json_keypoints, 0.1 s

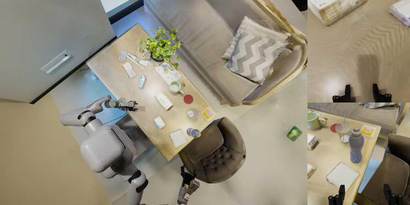R 253 -447 307, 75 29 -59, 35 -94 -1, 70. L 261 160 22, 54 -48 -69, -67 -74 0, 41. Camera 275 -44 1366, 10 9 -99, 74 -67 1
{"right": {"points": [162.5, -481.5, 377.6, 237.1, -404.6, 307.2, 268.9, -488.8, 306.6]}, "left": {"points": [195.9, 218.6, 104.6, 240.0, 137.6, 21.8, 281.2, 183.2, 22.1]}}

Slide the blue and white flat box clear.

{"left": {"points": [185.2, 224.8, 104.1, 234.2, 147.6, 20.6, 272.1, 195.9, 20.8]}}
